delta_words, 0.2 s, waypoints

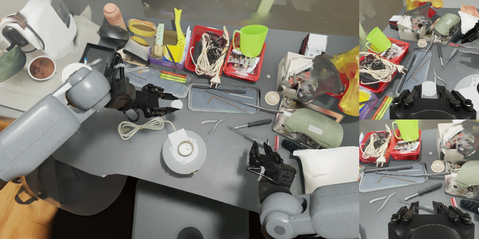R 249 908 140, 7 76 65, 98 6 -18, 31. L -10 837 247, 72 69 11, 13 2 -99, 31. Camera 1003, 0 97 23, 100 0 0

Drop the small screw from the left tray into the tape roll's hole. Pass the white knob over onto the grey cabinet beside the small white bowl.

R right 23 down 48 near 52 tipaway 4 cw 1 tipright 4 close 5 L left 71 down 2 near 3 tipaway 1 ccw 8 tipright 2 close 12
